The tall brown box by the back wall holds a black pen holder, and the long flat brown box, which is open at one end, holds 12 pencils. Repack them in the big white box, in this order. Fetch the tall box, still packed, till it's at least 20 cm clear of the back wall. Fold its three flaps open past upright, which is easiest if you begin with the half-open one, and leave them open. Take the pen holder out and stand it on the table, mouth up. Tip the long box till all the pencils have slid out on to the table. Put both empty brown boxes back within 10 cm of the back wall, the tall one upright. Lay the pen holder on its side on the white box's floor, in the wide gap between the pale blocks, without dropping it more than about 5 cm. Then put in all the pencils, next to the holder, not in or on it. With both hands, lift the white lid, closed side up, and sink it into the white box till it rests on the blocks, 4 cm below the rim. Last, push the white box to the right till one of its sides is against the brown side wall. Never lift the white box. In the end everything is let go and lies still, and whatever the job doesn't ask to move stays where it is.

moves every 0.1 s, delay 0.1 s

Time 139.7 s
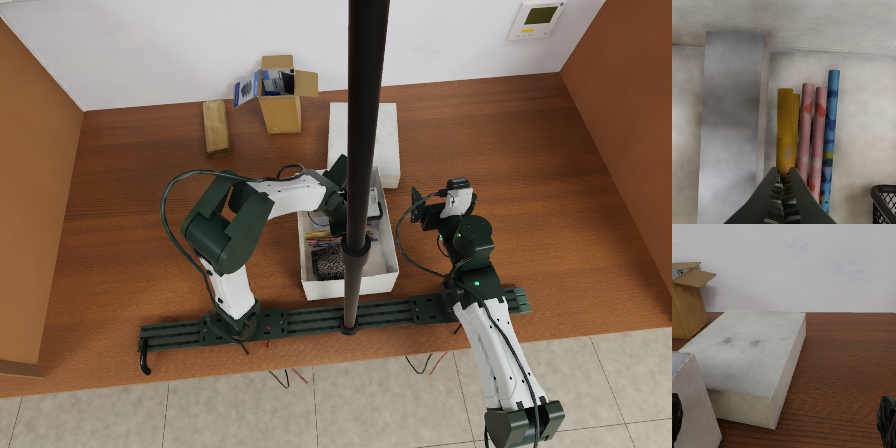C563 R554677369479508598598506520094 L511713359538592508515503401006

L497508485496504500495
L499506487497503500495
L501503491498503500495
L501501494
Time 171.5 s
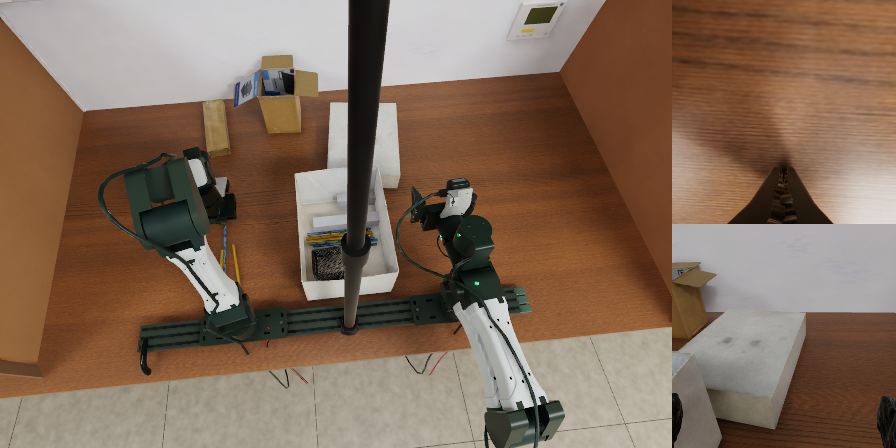C563 R554677369479508598598506520094 L422724369499600506599500513004

L504498474
L504498473
L504498473
L504498473
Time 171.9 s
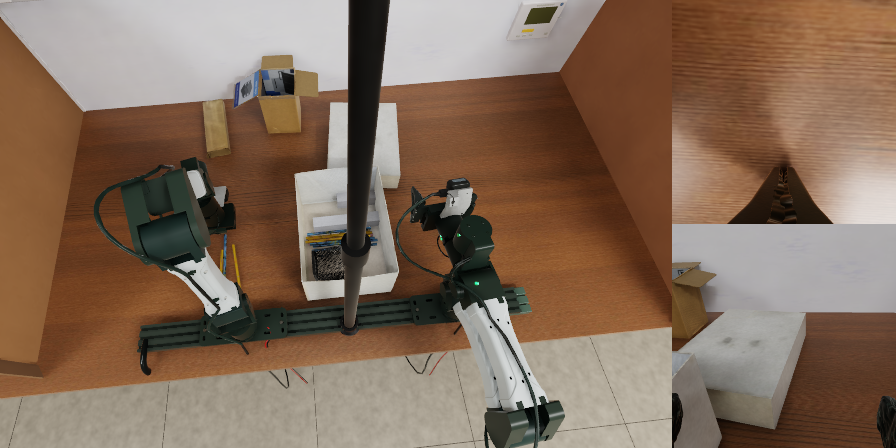C563 R554677369479508598598506520094 L422724361499600506599500514004

L504498474
L503498482
L503498491
L503485497
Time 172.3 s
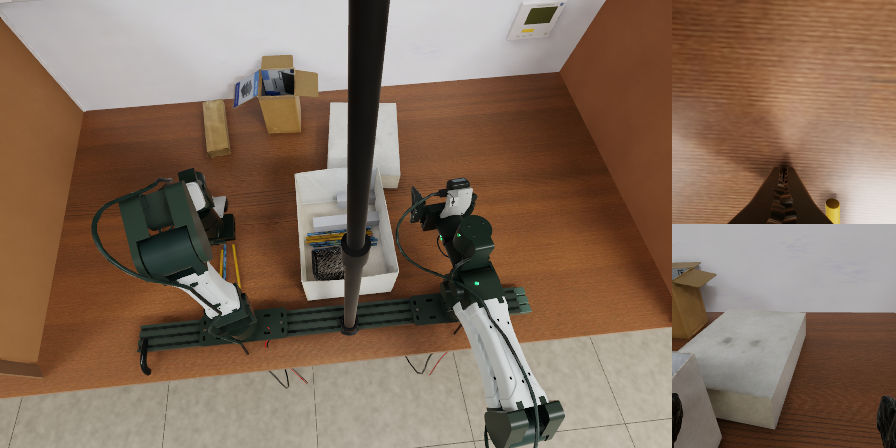C563 R554677369479508598598506520094 L423724354499600506599500514004

L504473498
L505470490504501501500
L503471488508500502500
L505477478508500502500
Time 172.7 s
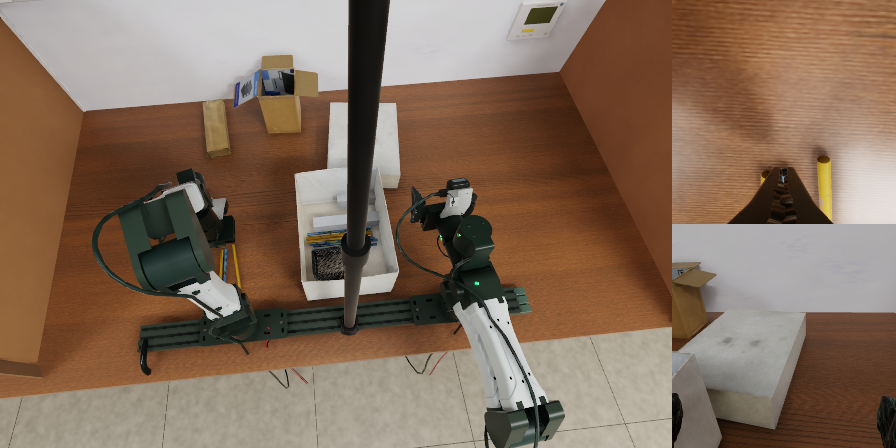C563 R554677369479508598598506520094 L424719350500600505599500513004

L509486466504500500500
L509490467504500500500
L507490472504500500500
L506492477504501500500
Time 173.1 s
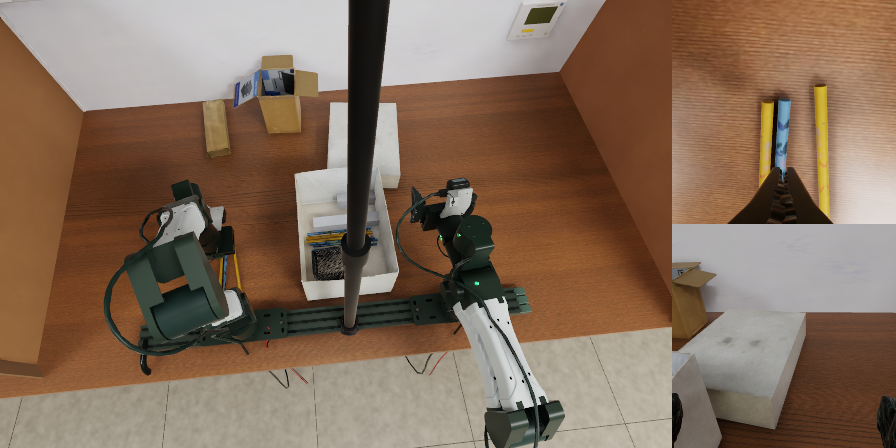C563 R554677369479508598598506520094 L426714340498600509599501516004

L504494487503501499500
L505495489
L506496489
L507495488502502499500
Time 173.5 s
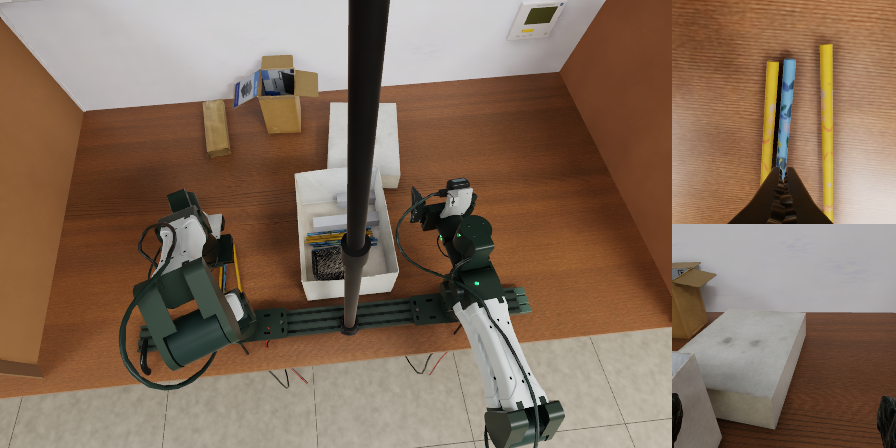C563 R554677369479508598598506520094 L427713335497599511599502516004

L506495490503501499500
L506496491503501499500
L506496491502501498500
L506497491502501498500
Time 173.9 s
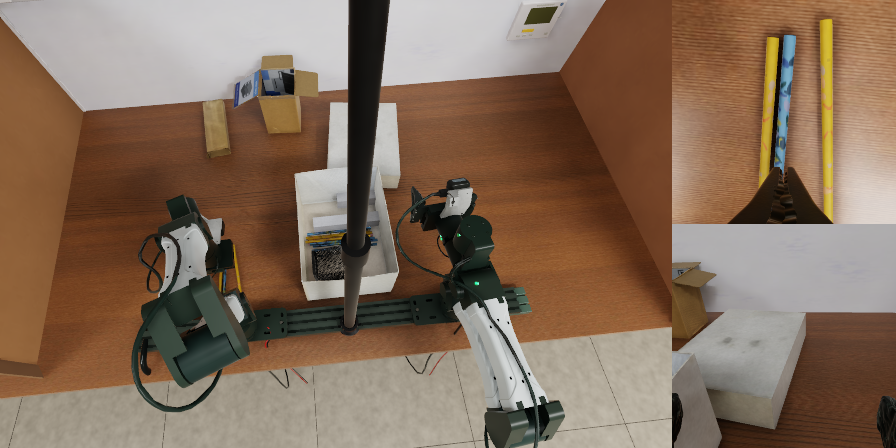C563 R554677369479508598598506520094 L427712332496599512599502517004

L506497493502502498500
L506498496502502498500
L506498498502502498500
L505499498501501498500
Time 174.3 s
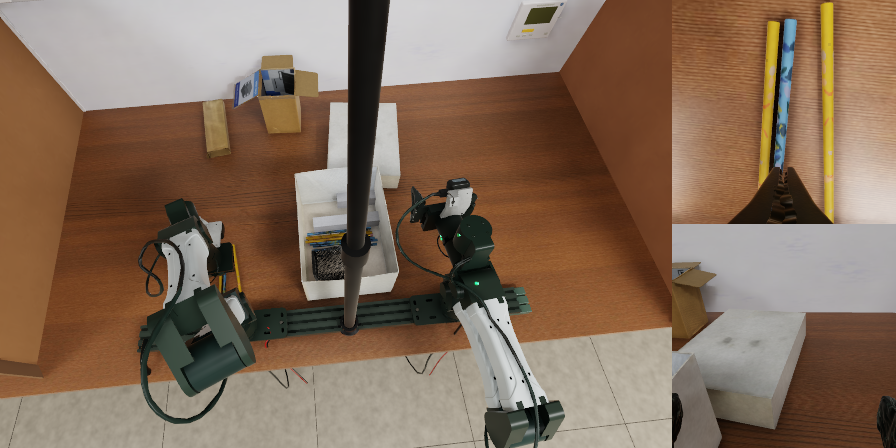C563 R554677369479508598598506520094 L428711330496599512599502517004

L505498498
L505499498
L505498499
L504499500
L503499500
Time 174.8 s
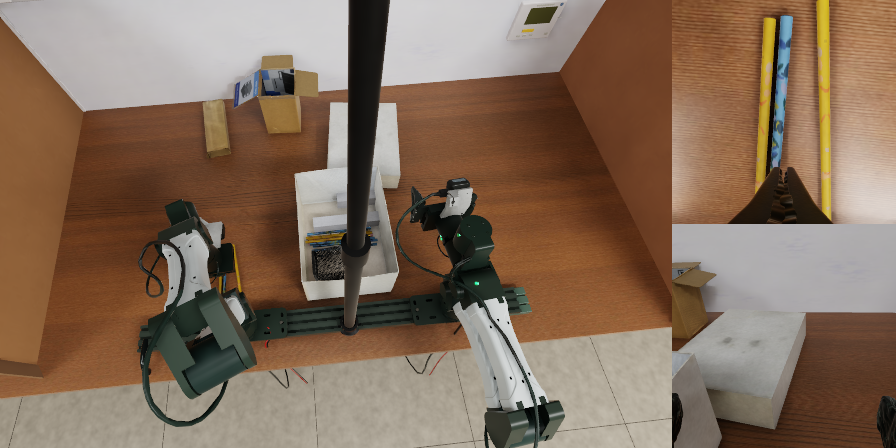C563 R554677369479508598598506520094 L428711330496599513599501517004

L502500500
hold
hold
hold
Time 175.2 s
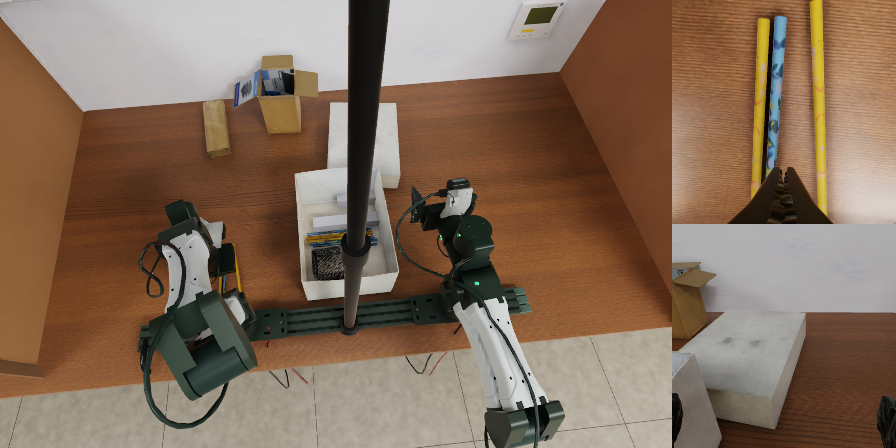C563 R554677369479508598598506520094 L429711330497599513599500516004

hold
L500504499500501500540
L500508498500502500540
L501511498500502500540
L499511501501502500534
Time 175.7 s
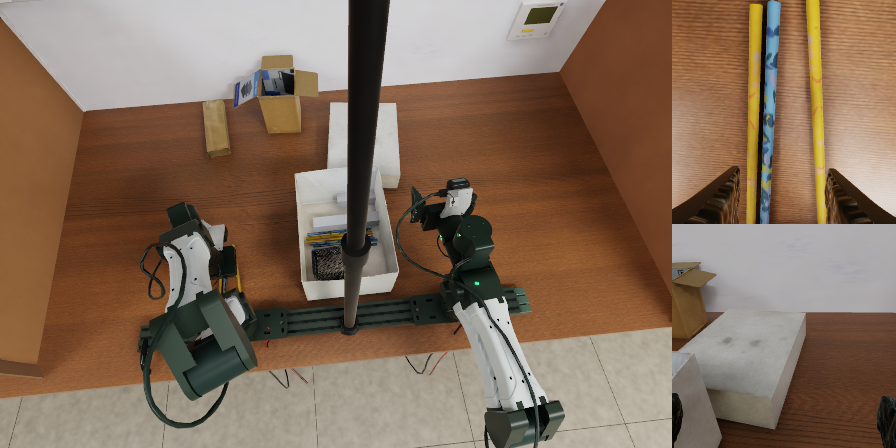C563 R554677369479508598598506520094 L430713328499599512599500515048

L499511501501501500522
L499511501501501500506
L499512500
L499512500500501500500
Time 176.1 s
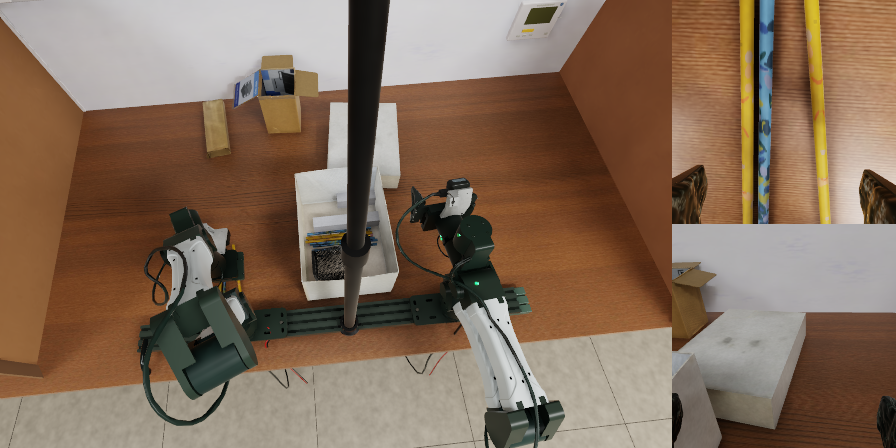C563 R554677369479508598598506520094 L430717328499599513599500513075

L499508500
L499504501
L498505502
L498508503
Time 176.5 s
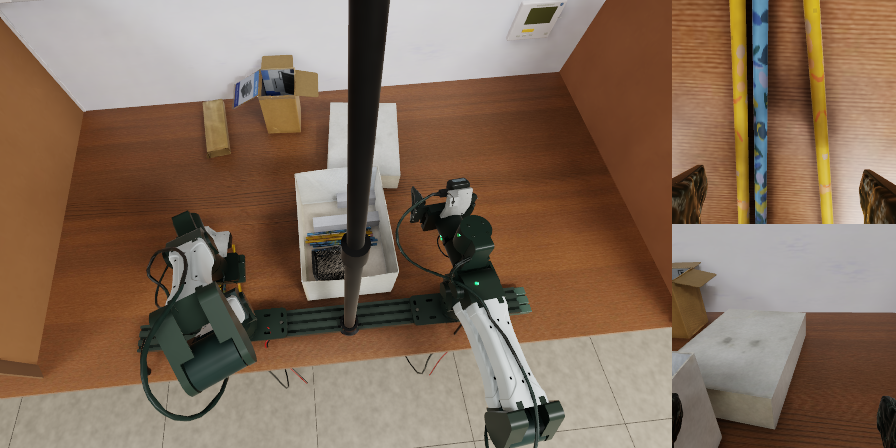C563 R554677369479508598598506520094 L430719328499599513599500512075

L498509502
L498509501
L498509501
L499509501
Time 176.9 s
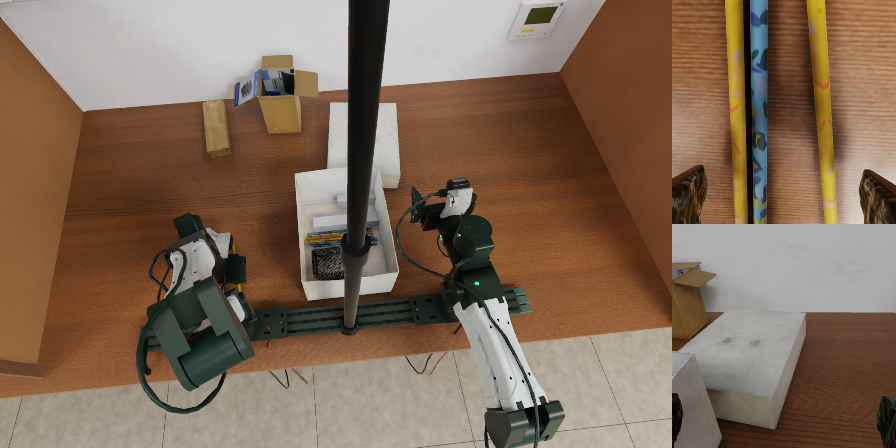C563 R554677369479508598598506520094 L430722328499599513599500512075

L499506501
L499503502
L498501503
L498501503
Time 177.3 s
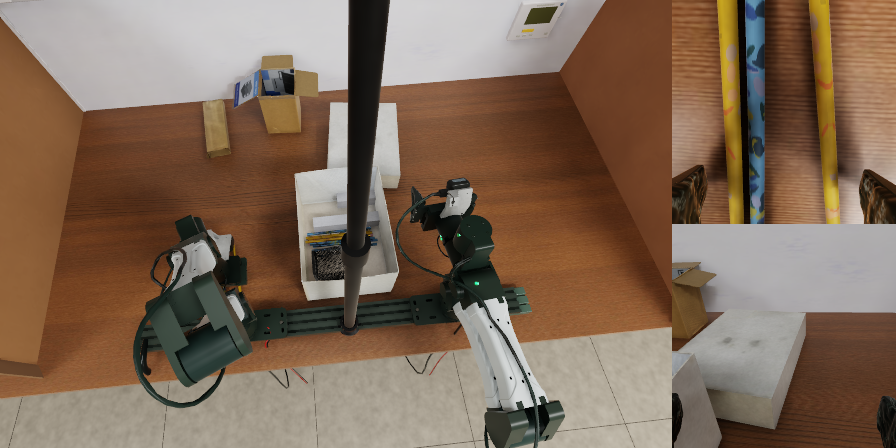C563 R554677369479508598598506520094 L430723327499599512599499512075

L498501503
L498501503
hold
hold
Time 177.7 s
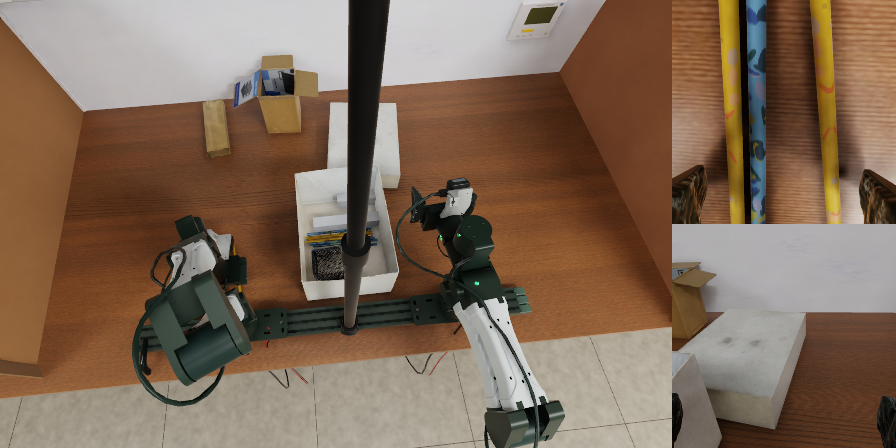C563 R554677369479508598598506520094 L430723328499599513599500512075

L499500501501500500492
L499500501501500500492
L499501501500500500485
L500501500500500500485
L500500500500500500485
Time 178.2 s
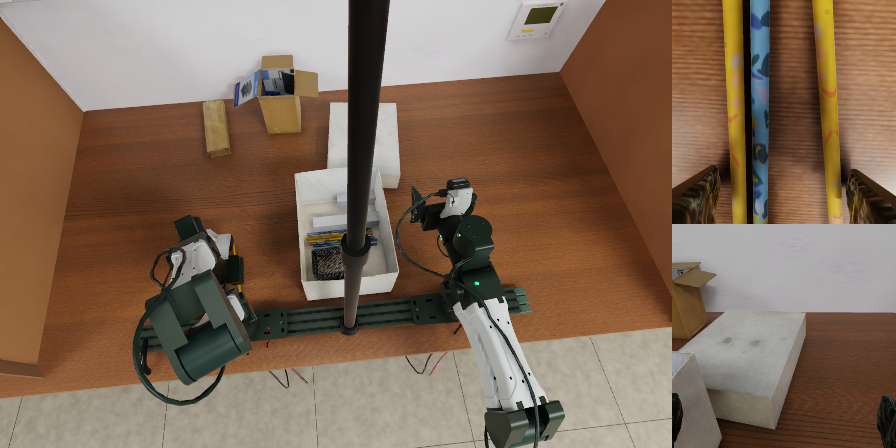C563 R554677369479508598598506520094 L430723328499599513599500512060

L500501499499500500485
L500501499499500500485
L500500499499500500485
L500500499500500500485
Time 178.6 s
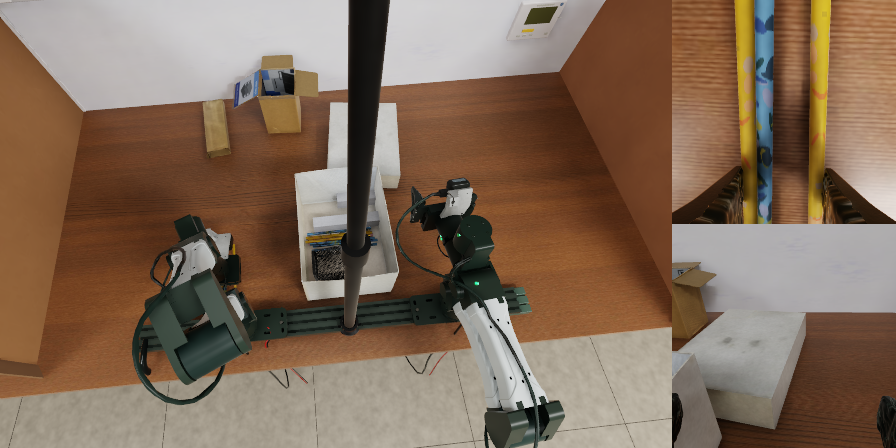C563 R554677369479508598598506520094 L430723329499599514599500512037

L500500499500500500485
L500501499499500500485
L500500499500500500486
L500500499500500500488
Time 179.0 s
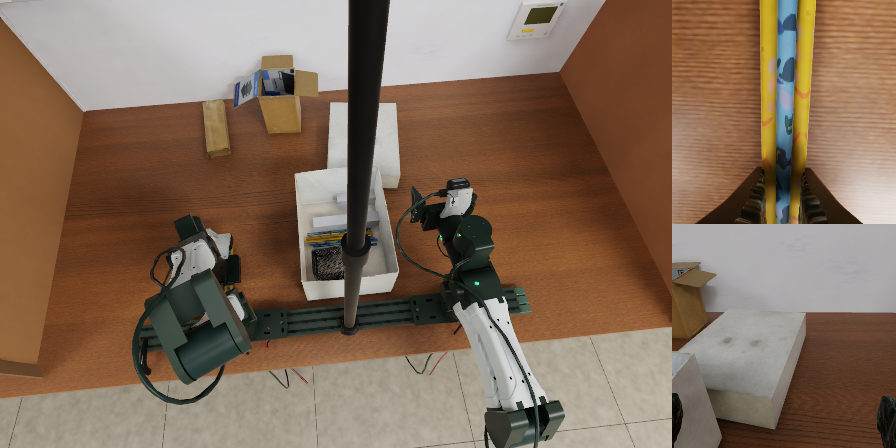C563 R554677369479508598598506520094 L430723329499599514599500512019

L501500499500500500488
L501500499500500500492
L501501499500500500492
L501500499500500500492
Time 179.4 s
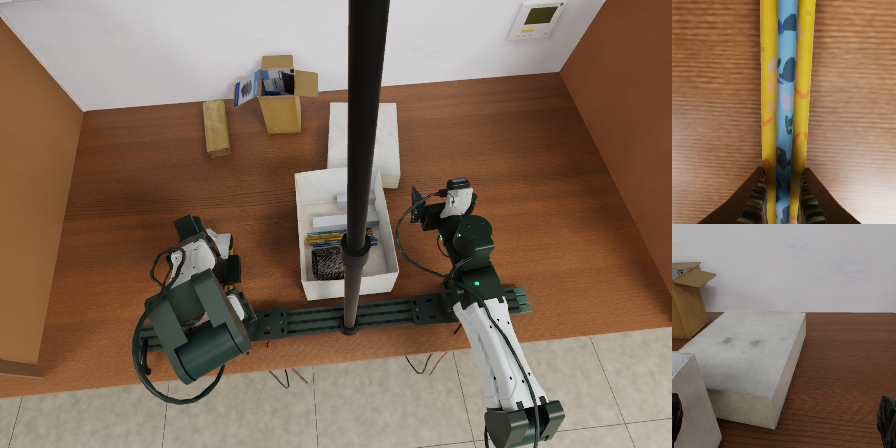C563 R554677369479508598598506520094 L430723329499599514599500512019

hold
hold
hold
hold
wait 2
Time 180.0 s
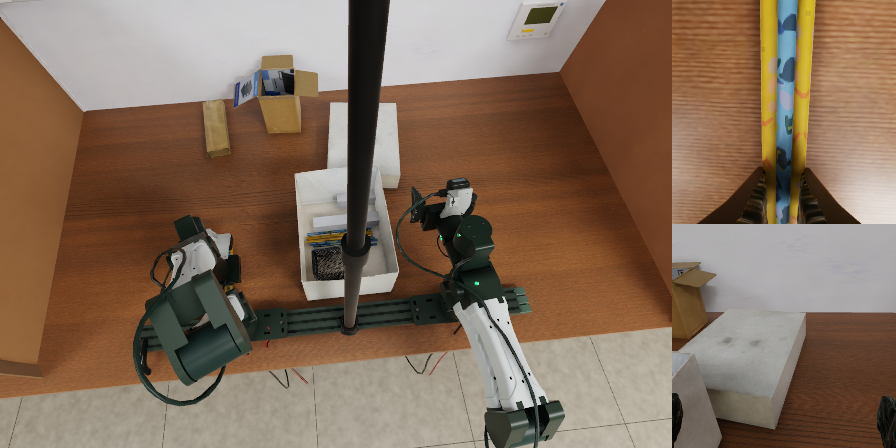C563 R554677369479508598598506520094 L430723328498599514599500512019

hold
L500497500
L500494500
L498486508
L497479518
L495480520
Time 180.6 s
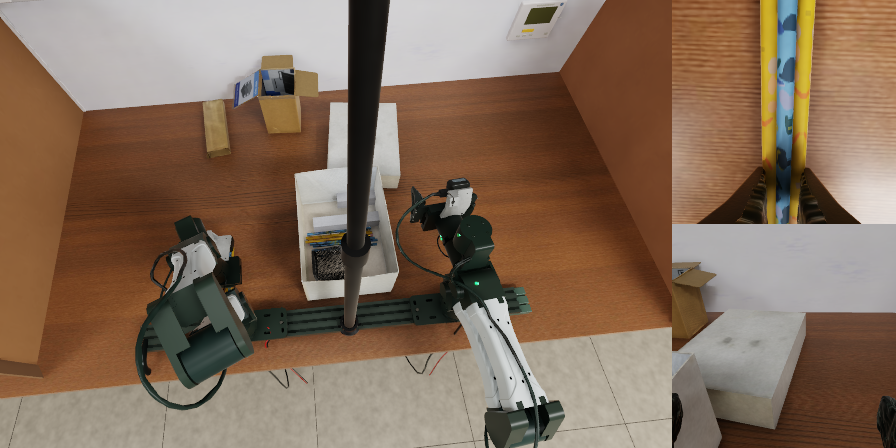C563 R554677369479508598598506520094 L431723327500599511599498512019

L493483521504499503490
L493488516504499502490
L493489514503499502490
L493489514503499502490
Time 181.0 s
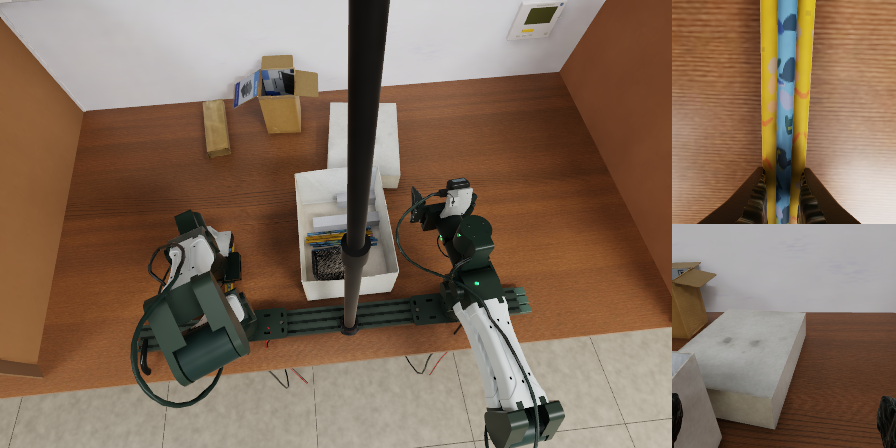C563 R554677369479508598598506520094 L431721328501599511599498512019

L493489515504499503490
L495492511503499502490
L497496506
L498497504
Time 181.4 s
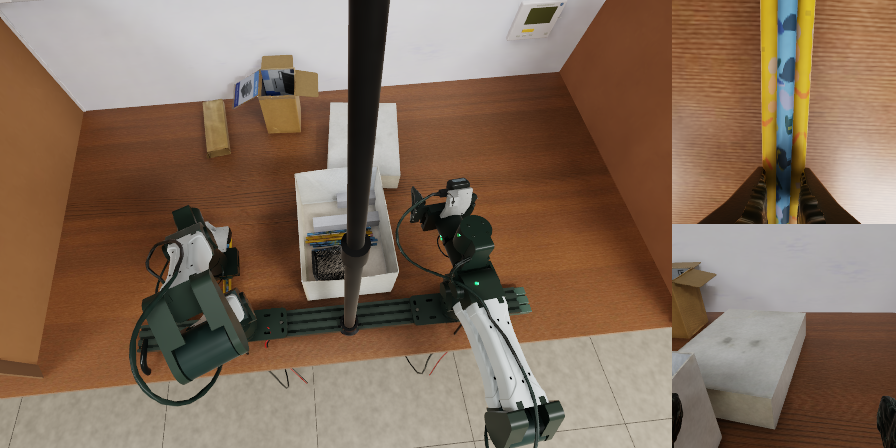C563 R554677369479508598598506520094 L430719331500599513599499513019

L499499502
hold
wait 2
L513482511501508500505
L525464522503516499500
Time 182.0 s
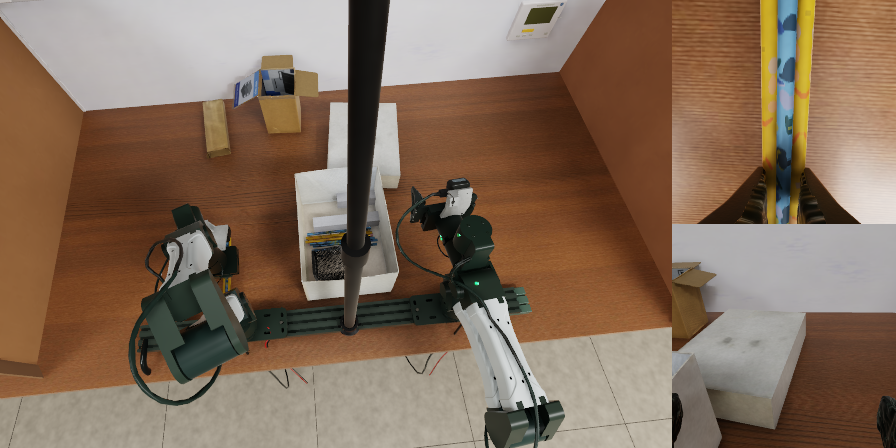C563 R554677369479508598598506520094 L430718332499599513599499511019

L533450529506521498500
L536446529507521498500
L540447523506521497500
L541448519506521496500
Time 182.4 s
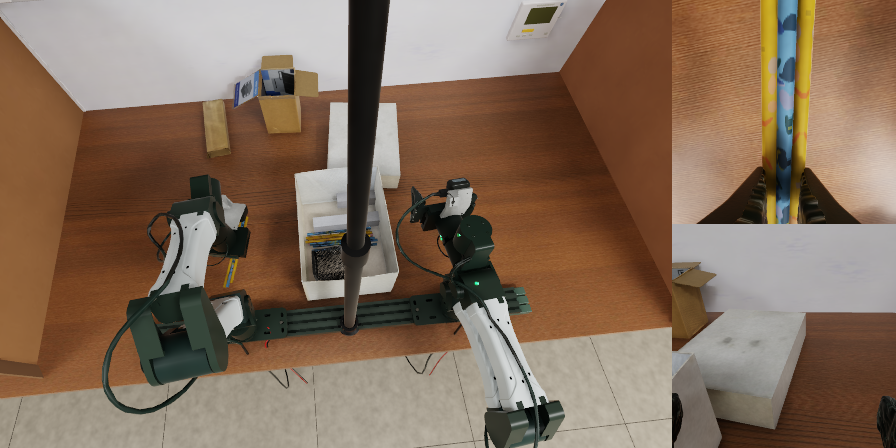C563 R554677369479508598598506520094 L440702340502599516599500486019

L540451514505521496500
L540454511503522496500
L540460508502523496500
L540465506502524496500
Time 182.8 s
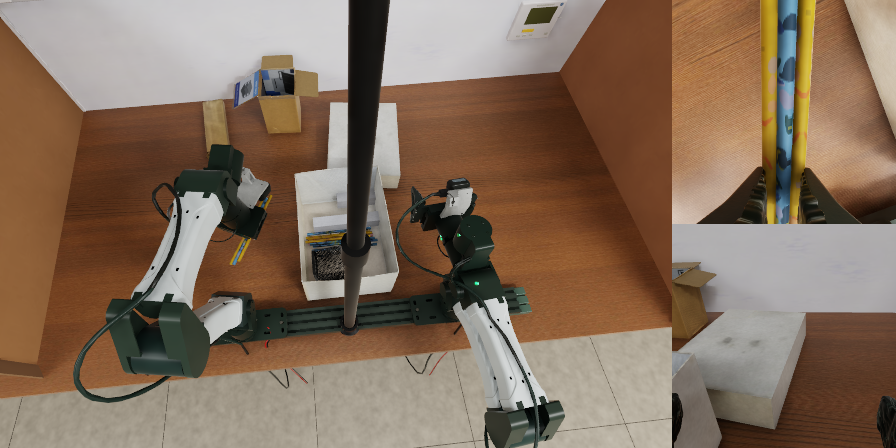C563 R554677369479508598598506520094 L452685346508598519593500462019

L540473503501525497500
L540479501501525498500
L541486500500526498500
L540490499500526498500
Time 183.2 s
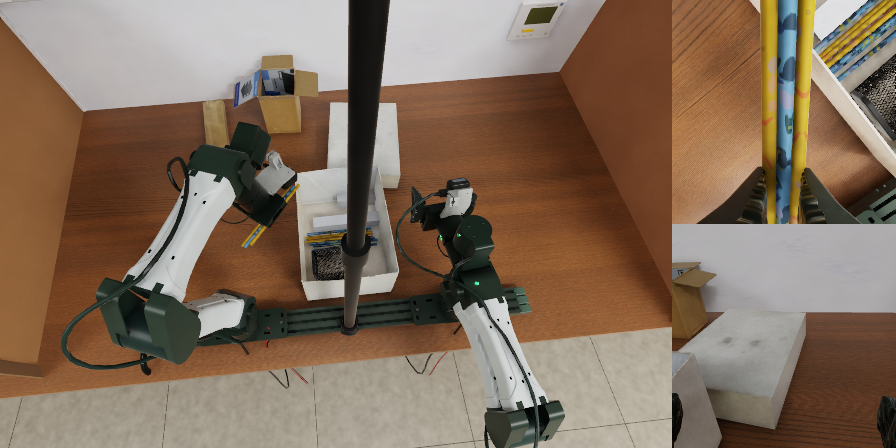C563 R554677369479508598598506520094 L465675349514597519580500440019

L541494500499526498500
L541497499499527499500
L542500500499527499500
L542501501500528499500
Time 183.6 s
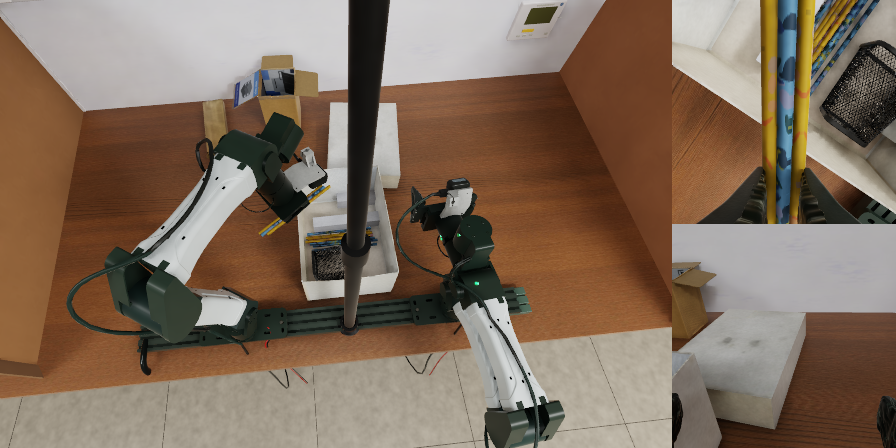C563 R554677369479508598598506520094 L479673350519597514561500421019

L543502503500528498500
L544502504501528497500
L544504504501528497500
L543505504501529498500
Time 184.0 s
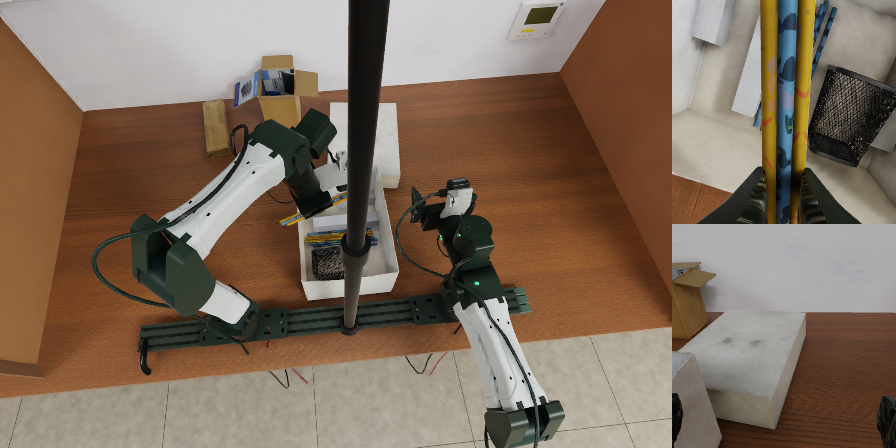C563 R554677369479508598598506520094 L492674352521597509537500407019

L534515503500524498500
L525524502500519497500
L511534499499512498500
L501544493497508501500
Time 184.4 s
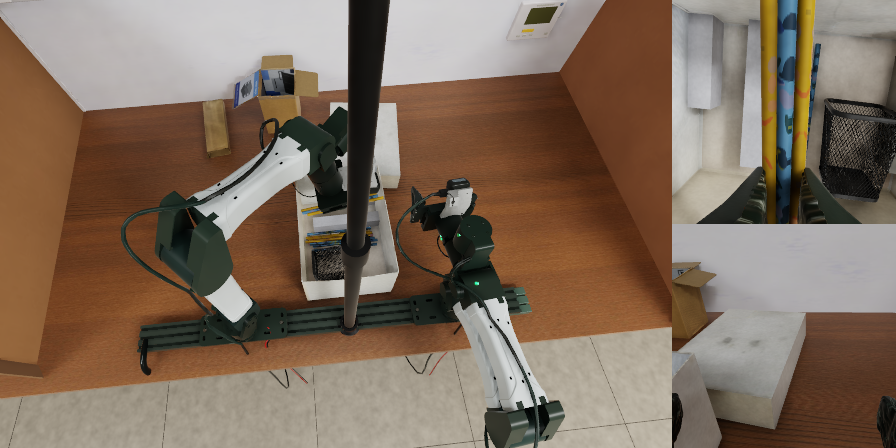C563 R554677369479508598598506520094 L503678356525596508517503402019

L495552489494506505500
L494553490494504506500
L494553491495503507500
L494552491496503508500
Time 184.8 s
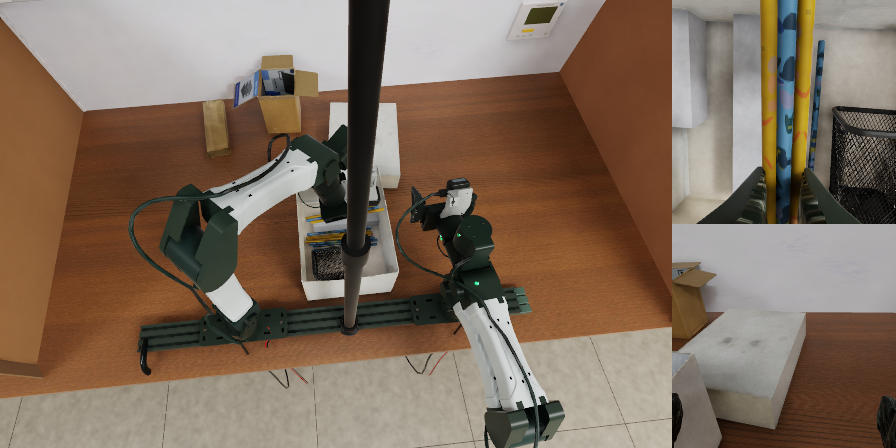C563 R554677369479508598598506520094 L504691356524597506514503401019

L493549491496502507500
L492544492497502506500
L491538492497501505500
L492527491497501505500
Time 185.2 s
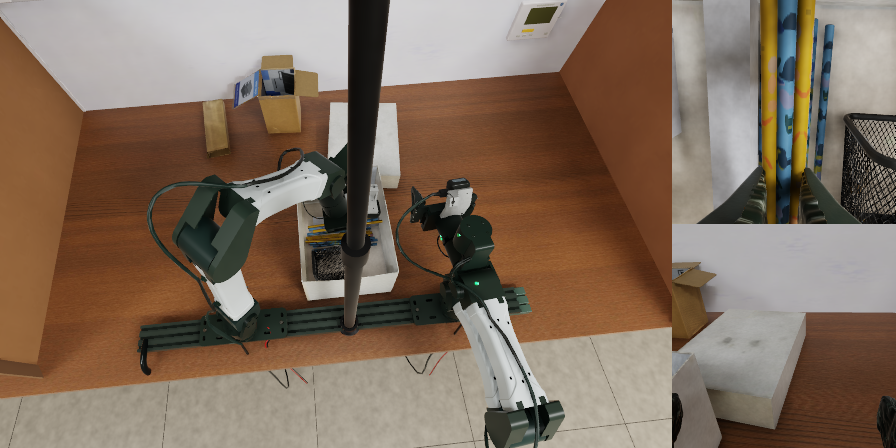C563 R554677369479508598598506520094 L504704356520598505512502401019

L492524491496501504500
L493523492497501503500
L492524492497501503500
L491523490496501503500
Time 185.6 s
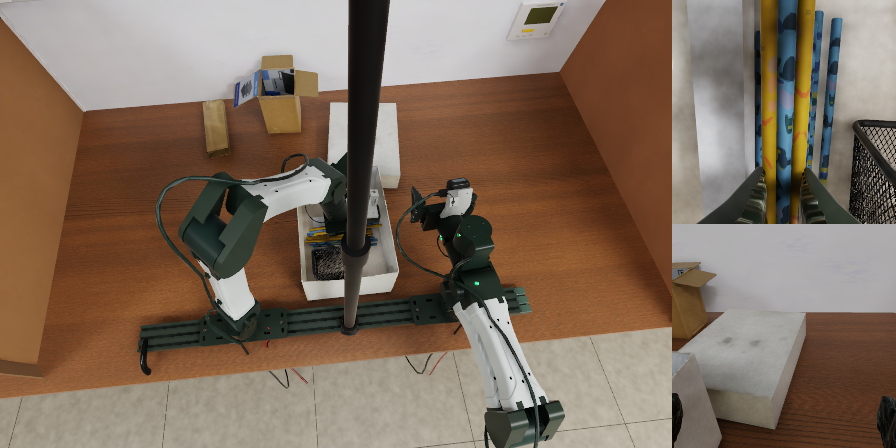C563 R554677369479508598598506520094 L504709356519598505512503401019

L492521491496501503500
L492520491496501502500
L492520491497501502500
L492520490496501503500
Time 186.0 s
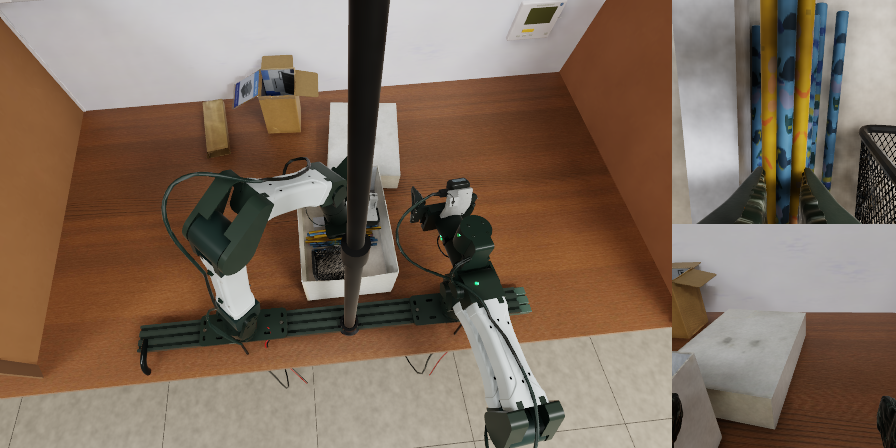C563 R554677369479508598598506520094 L504712356519598505512503401019

L492517490496501503500
L492515491496501502500
L492512491497501502500
L492511491497501502500
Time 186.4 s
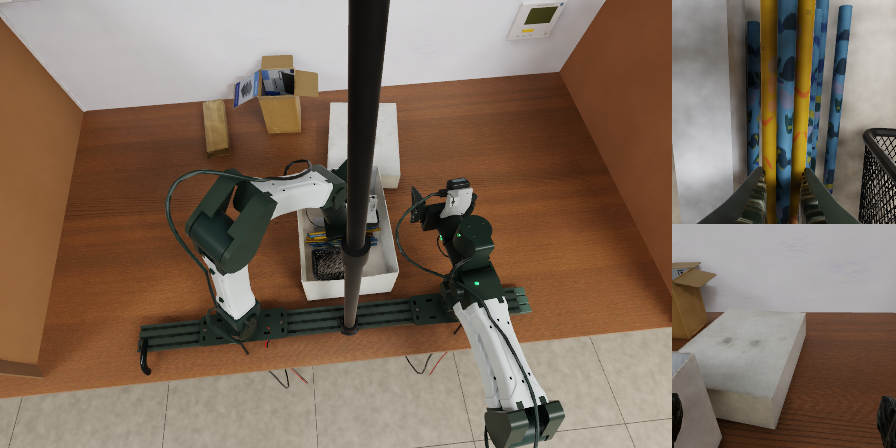C563 R554677369479508598598506520094 L504714356518598505512502401019

L492511491497501502500
L492511491497501502500
L494508493497501502500
L497505496
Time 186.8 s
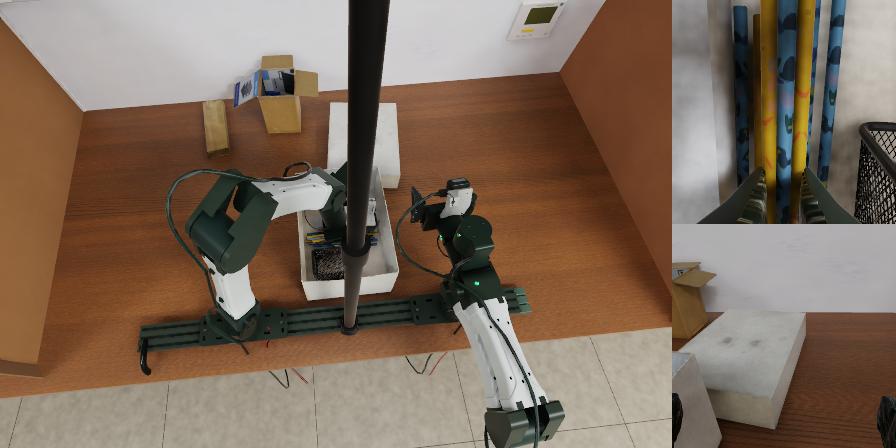C563 R554677369479508598598506520094 L503716354517598503512501401019

L499502498
L499501498
hold
hold
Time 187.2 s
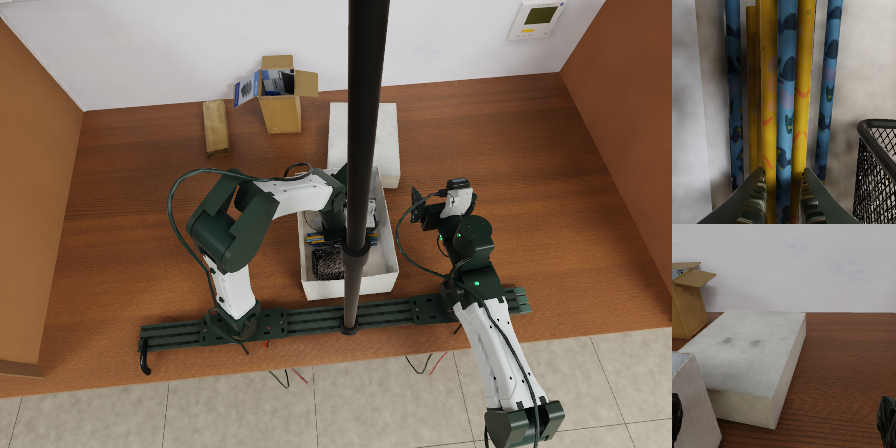C563 R554677369479508598598506520094 L502717354516599502512500401019

hold
hold
R500500500500500500460 L500500500500500500514
R500500500500500500460 L500500500500500500507
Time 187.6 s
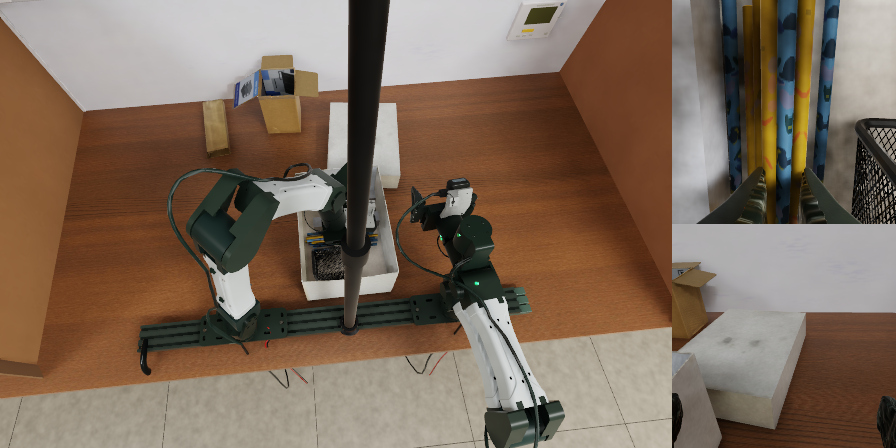C563 R554677369479508598598506520084 L502717354517599502511500401021

R500500500500500500478
hold
hold
hold
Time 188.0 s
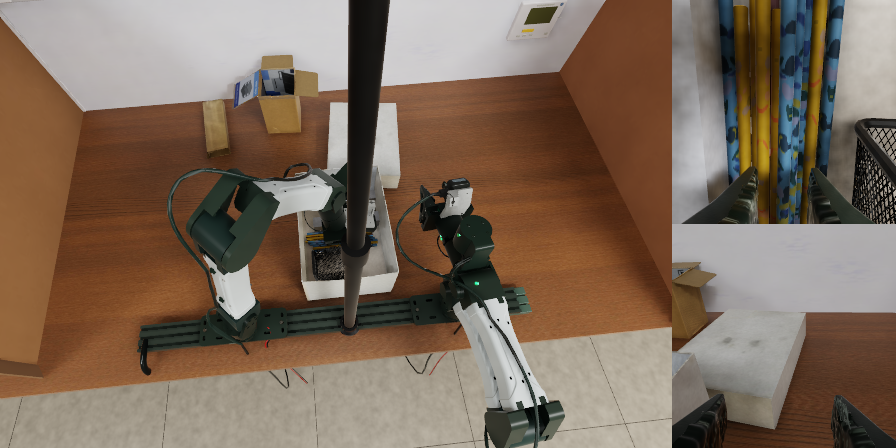C563 R554677369479508598598506520051 L502717354517599502511500401026

hold
hold
L499485500
L499470500
L502463503
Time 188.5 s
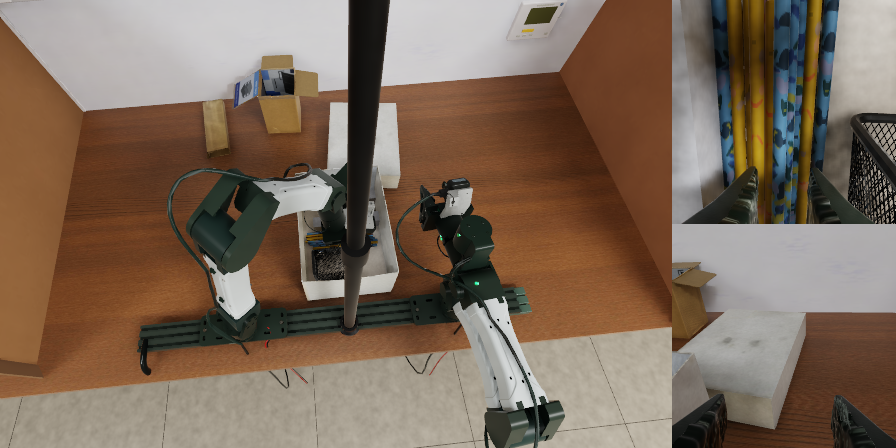C563 R554677369479508598598506520051 L501717351514599499511497401026

L511448513506500494500
L511440514507500493500
L511445513507500493500
R499501504497499501500 L510448522506497491500
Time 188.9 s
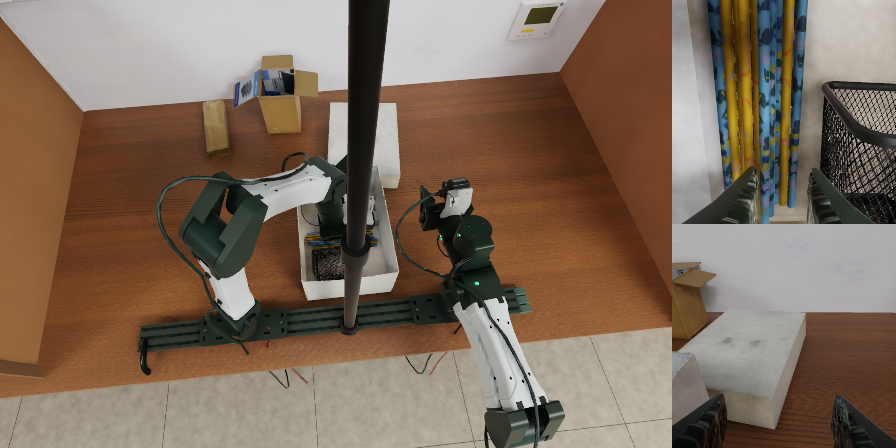C563 R554677369479508598598506520051 L500707351512599496511495401026

R498502508493499501500 L507450529504493489500
R498503509491498501500 L506454530504492489500
R497496510493498502500 L505455533503491488500
R496490512497498503500 L504455532502491487500
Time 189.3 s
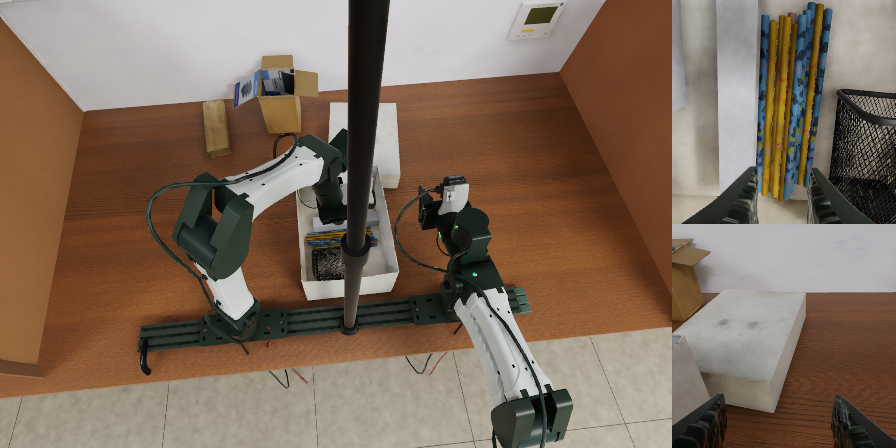C563 R554681371479518596598506520051 L501695357518598498517495402026

R494491514496499503500 L504454536501489486500
R494494517494499503500 L504458537499488487500
R494494521494500503500 L505461537498487487500
R495493518496500503500 L506469530499489489500
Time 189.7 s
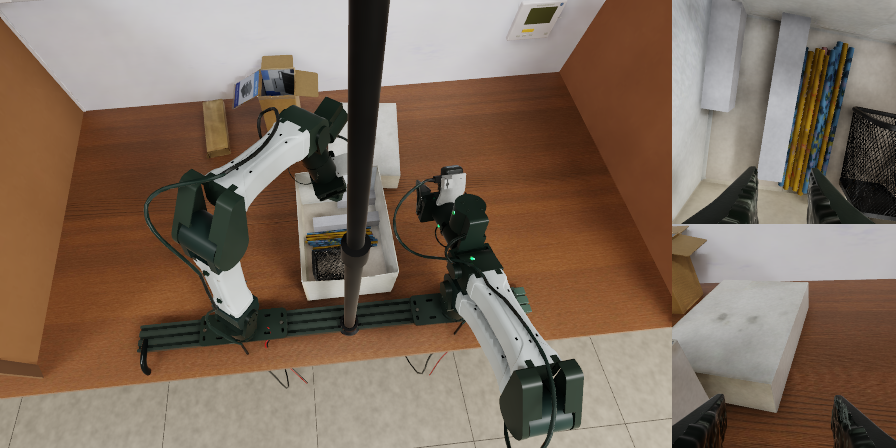C563 R553681376479525595598509520051 L500683367529596500527492404026

R494496522494499503500 L505474532499486488500
R493496528493498503500 L504477535499483488500
R491498536490496504500 L502483542498479487500
R490501538488495506500 L501488544499478487500
